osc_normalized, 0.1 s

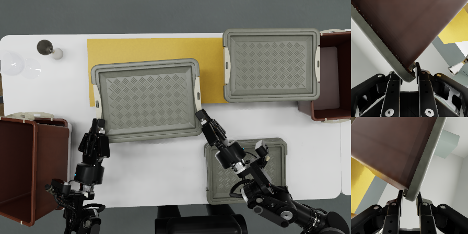R 485 42 220, 82 55 -16, -8 38 92, 24. L 468 328 217, 98 -18 -12, 2 63 -78, 24. Camera 523 181 1033, -5 -8 -100, -2 -100 8

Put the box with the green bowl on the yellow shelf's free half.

[0.084, 0.006, -0.003, 0.007, 0.019, -0.012, 1.00, 0.102, 0.008, -0.001, 0.004, 0.021, -0.015, 1.00]
